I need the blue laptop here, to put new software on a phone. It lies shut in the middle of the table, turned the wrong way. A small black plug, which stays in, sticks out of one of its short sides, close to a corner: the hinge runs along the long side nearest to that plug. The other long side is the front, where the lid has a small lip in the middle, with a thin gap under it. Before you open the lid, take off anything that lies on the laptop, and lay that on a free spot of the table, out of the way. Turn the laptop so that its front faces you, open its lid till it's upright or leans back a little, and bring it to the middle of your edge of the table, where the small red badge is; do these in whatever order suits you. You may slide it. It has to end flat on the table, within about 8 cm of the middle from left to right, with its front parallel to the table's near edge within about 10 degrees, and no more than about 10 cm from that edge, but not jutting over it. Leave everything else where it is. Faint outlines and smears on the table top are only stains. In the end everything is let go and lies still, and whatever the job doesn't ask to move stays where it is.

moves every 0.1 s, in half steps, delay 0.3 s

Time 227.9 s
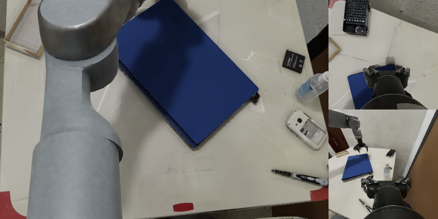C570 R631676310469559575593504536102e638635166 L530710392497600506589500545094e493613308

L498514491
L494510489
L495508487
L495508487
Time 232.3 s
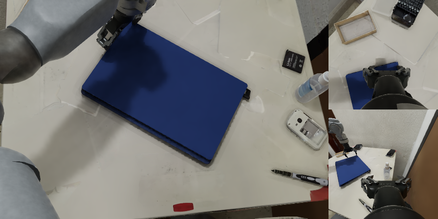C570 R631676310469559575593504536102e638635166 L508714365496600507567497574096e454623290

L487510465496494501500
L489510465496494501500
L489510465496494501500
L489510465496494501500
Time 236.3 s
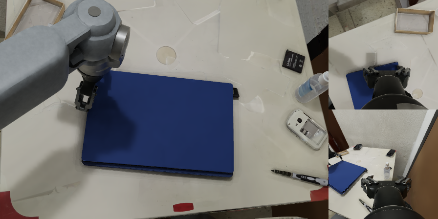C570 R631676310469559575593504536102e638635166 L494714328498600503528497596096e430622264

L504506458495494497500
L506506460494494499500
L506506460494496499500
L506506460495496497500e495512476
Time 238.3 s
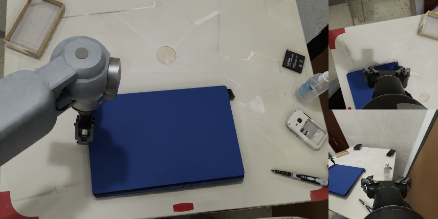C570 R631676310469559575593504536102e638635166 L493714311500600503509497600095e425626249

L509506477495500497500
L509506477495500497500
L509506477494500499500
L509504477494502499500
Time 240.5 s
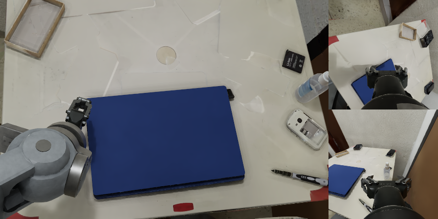C570 R631676310469559575593504536102e638635166 L491700306511588546524453585081e413598223

L512496439530510492500
L518500430530508492500
L519502426531504490500
L513506447516502493500
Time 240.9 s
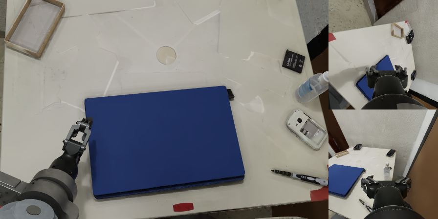C570 R631676310469559575593504536102e638635166 L493696299520572566527431567081e412582225

L512508451513502495500
L525494448523502488500
L521508435517500489500
L518506442516500493500
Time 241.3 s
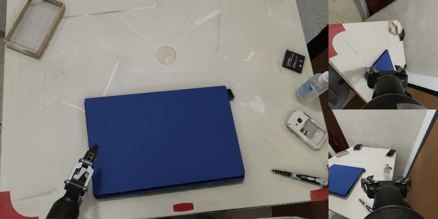C570 R631676310469559575593504536102e638635166 L498695287528554579524416549081e412589222

L521502447516500493500e513546444
L518506453512500492500e516538442
L511504466509500494500
L509502473509500496500
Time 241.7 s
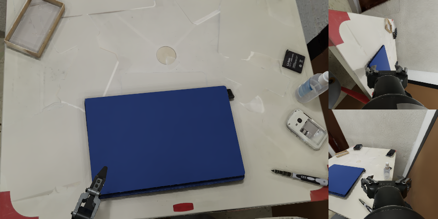C570 R631676310469559575593504536102e638635166 L503694276533539586517408536081e414599215

L505502485
L503504484502500498500
L507500485504500499500
L507502483504500499500e511506467
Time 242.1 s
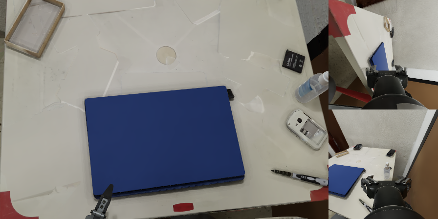C570 R631676310469559575593504536102e638635166 L506694270534532589513405529081e416605206

L505500485502500498500e509502465
L500502488502500498500
L502500490
L504500491504500499500
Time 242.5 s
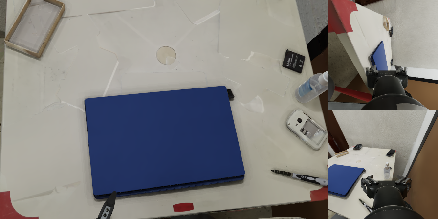C570 R631676310469559575593504536102e638635166 L508694267535529589512404526081e418607202

L504498491e509504473
L502502492e506500479
hold
hold
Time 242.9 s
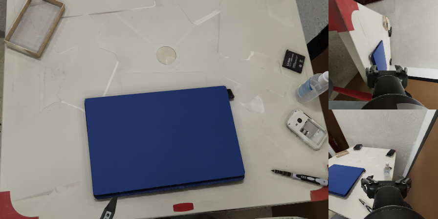C570 R631676310469559575593504536102e638635166 L509693265535526590510403524081e419608199

hold
L502512511
L506526522
L507526528502498498500
L507524528e520524469
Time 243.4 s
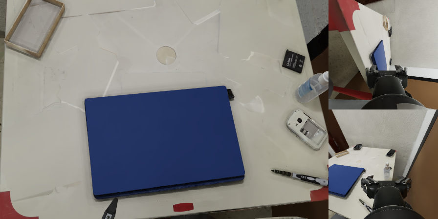C570 R631676310469559575593504536102e638635166 L509694264535526590510403524081e420609196

L507518526e518514471
L502512521
L505506517
L505502517
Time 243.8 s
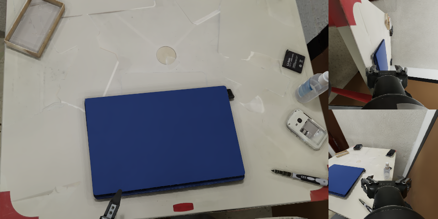C570 R631676310469559575593504536102e638635166 L511699270535525590509403523081e423613193

L505498517e510502482
L507498518e511502476
L503492515
L503488513
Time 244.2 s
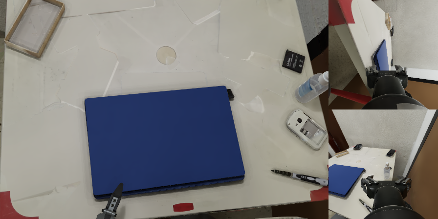C570 R631676310469559575593504536102e638635166 L512701272535526590510403524081e424615192

L504478511
L503466513e498480487
L501448516e497470485
L498438518507500497500
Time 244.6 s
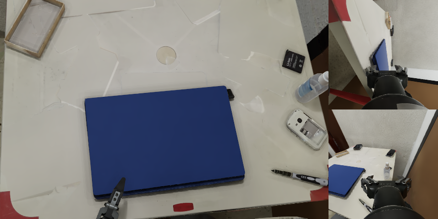C570 R631676310469559575593504536102e638635166 L513701275535526590510403524081e425615189

L499426524509502498500
L498418528511502496500
L498406538515502495500e486458507
L497402544515502495500e489456506
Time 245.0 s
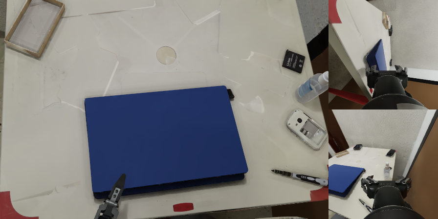C570 R631676310469559575593504536102e638635166 L512693276535527590510404525081e424609188

L495402556516502493500
L496404562516504493500
L494412568515504495500
L494418572515504495500e489470526
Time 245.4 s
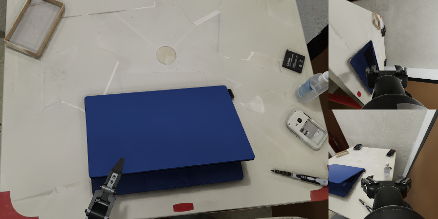C570 R631676310469559575593504536102e638635166 L511678283537520591508402518081e420601192

L493426576513504495500e496480509
L488434579513502495500
L490448578511502496500
L491462574509502498500
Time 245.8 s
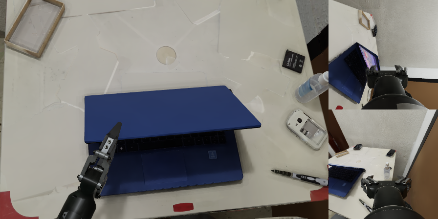C570 R631676310469559575593504536102e638635166 L509663296540511591505401509081e416594201

L492470560506502499500
L492478562e502518502
L490482571e504528501
L488484557
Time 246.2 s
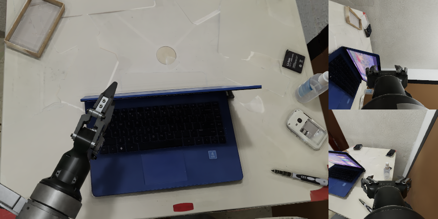C570 R631676310469559575593504536102e638635166 L507655311542505591502400504081e415594204

L489492553
L491498555
L491498543
L491500535e507534493
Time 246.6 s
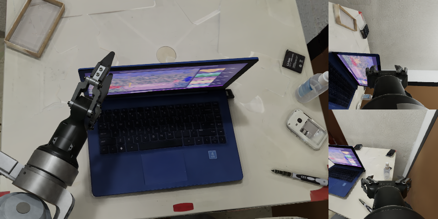C570 R631676310469559575593504536102e638635166 L505652323542504591502400503081e415598205

L493504533
L492504531
L493504523
L494504519
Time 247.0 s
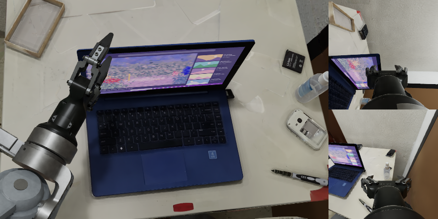C570 R631676310469559575593504536102e638635166 L504652331542504590502400503081e416604206

L494502517
L495502515
L495502513
L495502513
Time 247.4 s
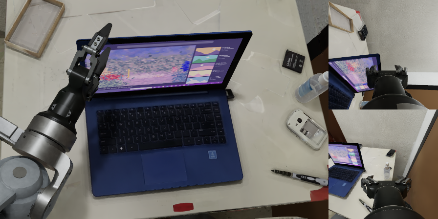C570 R631676310469559575593504536102e638635166 L504653335542503590502400503081e417609206

L495502513
L496502511
L497502505
hold
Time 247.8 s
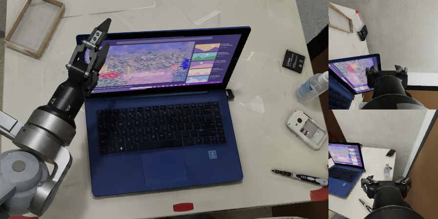C570 R631676310469559575593504536102e638635166 L503653338542504591502400503081e418611206

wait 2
L492500488
L487498473
L481496453
L477490442
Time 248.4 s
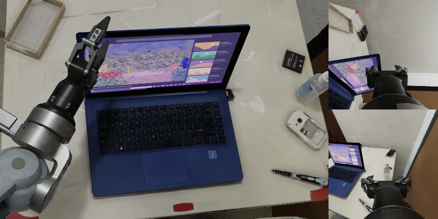C570 R631676310469559575593504536102e638635166 L503654338542503591502400503081e418610206

L485494454
L489490465500500500521e509478457
L486482469500500498521e518492430
L483482472498500498516
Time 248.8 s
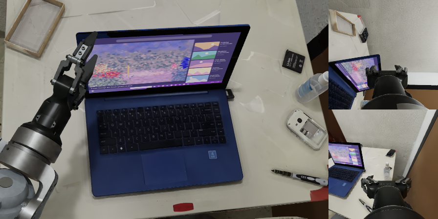C570 R631676310469559575593504536102e638635166 L498653330542503591503400502081e415598206

L488484479500500500505
L491488482
L498492489
L493486486
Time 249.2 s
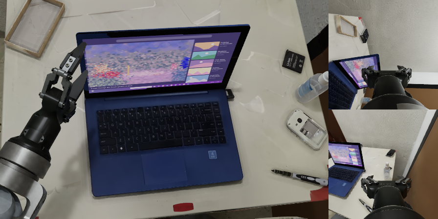C570 R631676310469559575593504536102e638635166 L494650324542503591502400503101e418595195

L488478479
L493484486
L501492496
L504496499
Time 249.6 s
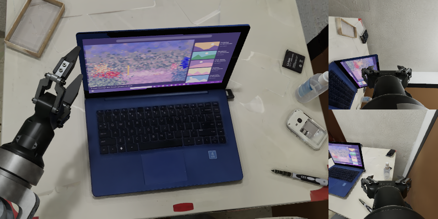C570 R631676310469559575593504536102e638635166 L492648320542503591502400503101e420593189

L504498499
L504498499
L504498499
hold
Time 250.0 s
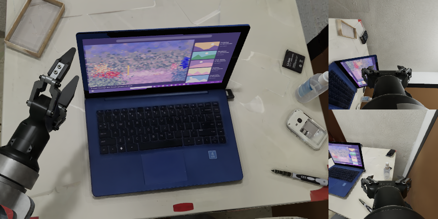C570 R631676310469559575593504536102e638635166 L491647320541503591502400502101e422592186

hold
hold
hold
hold
hold
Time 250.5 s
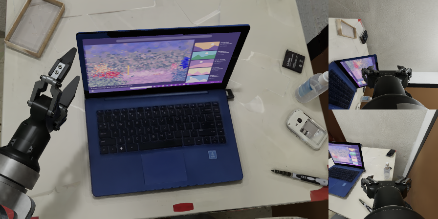C570 R631676310469559575593504536102e638635166 L492647319542503591502400502101e422592186

hold
hold
hold
hold
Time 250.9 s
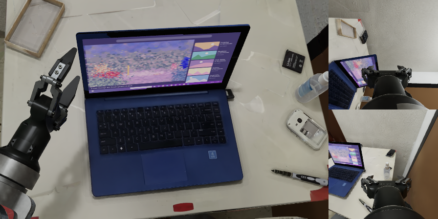C570 R631676310469559575593504536102e638635166 L492647319542503591502400502101e422592186

hold
hold
hold
hold
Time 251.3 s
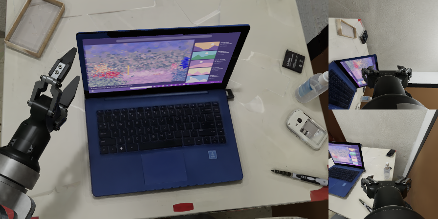C570 R631676310469559575593504536102e638635166 L492647319542503591502400502101e422592186

done
